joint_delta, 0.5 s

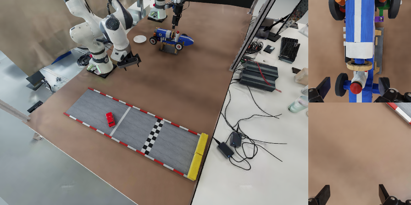R joints -23 -27 10 -160 22 128 18, 339 -558 197, -1 22 -97, -72 -68 -15, 88. L joints 1 26 -56 -111 20 134 112, 404 21 226, 1 -19 -98, -10 98 -19, 87. Camera 846 -1128 869, -28 48 -83, 87 49 -2

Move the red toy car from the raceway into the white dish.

R443581462538435550452500 L549484475409479618526501
